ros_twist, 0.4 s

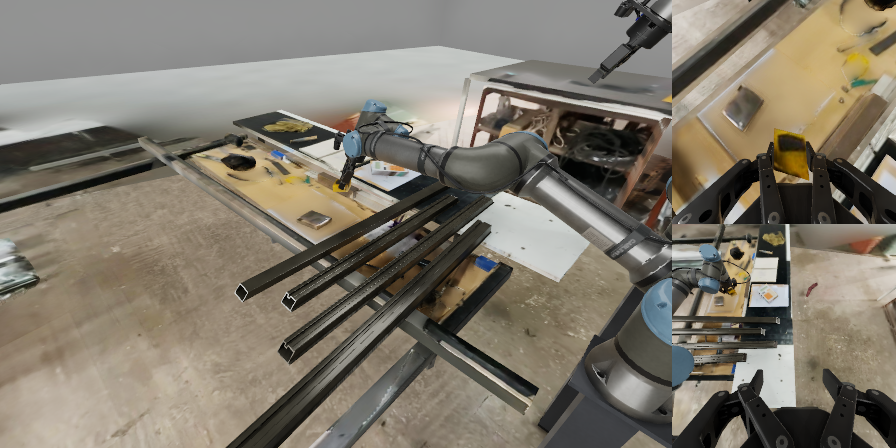R 368 -308 500, 48 2 -88, 1 -100 -1, 88. L 946 123 101, 26 26 -93, 69 -72 -1, 47. Camera 125 914 711, 60 -56 -57, -68 -73 0

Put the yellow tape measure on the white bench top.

right_twist: {linear: {x: 0.000, y: 0.000, z: 0.000}, angular: {x: 0.00, y: 0.00, z: 0.00}}
right_gripper: {position: 0.088}
left_twist: {linear: {x: -0.001, y: -0.001, z: 0.093}, angular: {x: 0.00, y: 0.00, z: 0.00}}
left_gripper: {position: 0.007}
